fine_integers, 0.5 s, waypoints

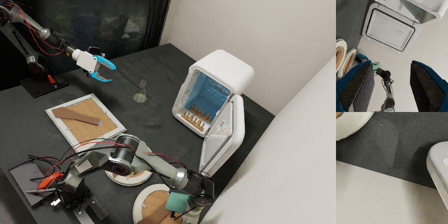R 355 -664 37, 22 -15 -96, 74 67 7, 25. L 277 60 227, 54 -84 -1, 36 22 91, 49. Camera -44 -707 863, 52 50 -69, 83 -50 27
35454,-66405,3722,11777,26220,-602,2453,27735,6001,22746,13860,7640,1080,4906

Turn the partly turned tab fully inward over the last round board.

35279,-66720,3008,11835,26264,-568,2452,27752,6018,22743,13857,7631,1085,4920
